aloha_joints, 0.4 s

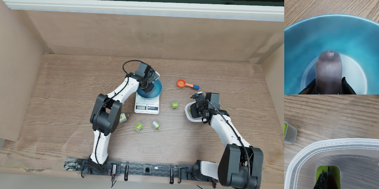R joints -3 83 45 -22 -10 -18, 338 -248 94, 50 15 -86, 28 -96 -1, 3. L joints -23 124 96 -33 11 20, 474 16 93, 37 -35 -86, -72 -70 -2, 21. Camera -18 32 928, 46 3 -89, 5 -100 0
[-0.396, 2.170, 1.672, -0.574, 0.190, 0.353, 0.23, -0.053, 1.455, 0.778, -0.379, -0.174, -0.308, 0.03]

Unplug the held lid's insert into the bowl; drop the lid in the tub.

[-0.402, 2.203, 1.652, -0.553, 0.194, 0.333, 0.00, -0.052, 1.448, 0.748, -0.361, -0.159, -0.296, 0.00]
